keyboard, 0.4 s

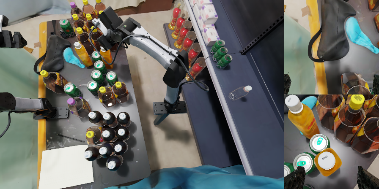R -168 629 506, -53 75 39, 61 1 79, 61. L -572 583 445, -3 88 48, 100 1 5, 94. Camera 896, 3 95 32, 100 -4 0

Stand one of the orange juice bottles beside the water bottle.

R> a3 f28 w4
